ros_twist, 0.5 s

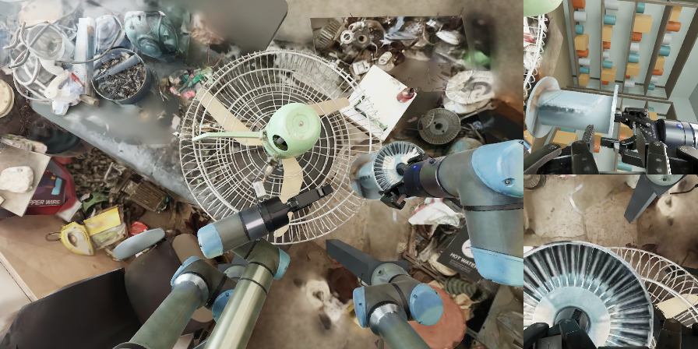R 375 -128 388, 0 1 -100, -78 62 1, 66. L 357 48 408, 38 -92 -7, 13 -2 99, 47. Camera 340 212 1006, 10 -1 -99, -2 -100 1

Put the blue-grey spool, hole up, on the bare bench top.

right_twist: {linear: {x: -0.023, y: 0.058, z: 0.002}, angular: {x: 0.00, y: -0.01, z: 0.18}}
right_gripper: {position: 0.026}
left_twist: {linear: {x: -0.008, y: -0.037, z: -0.010}, angular: {x: -0.04, y: -0.15, z: -0.09}}
left_gripper: {position: 0.042}
